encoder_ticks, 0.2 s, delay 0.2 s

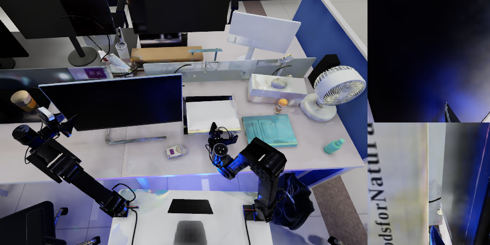R joints 44 108 27 78 42 91, 364 -107 122, 100 4 -7, -7 -2 -100, 24. L joints 58 109 64 44 93 2, 354 538 219, 83 -56 -3, -56 -83 2, 46. Camera -129 20 957, 52 2 -85, 3 -100 -1
2546,3276,2359,2936,2529,3083,24,2704,3293,2771,2552,3101,2070,46

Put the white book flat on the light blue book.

2436,3217,2253,2988,2428,3080,0,2700,3297,2764,2548,3103,2066,1
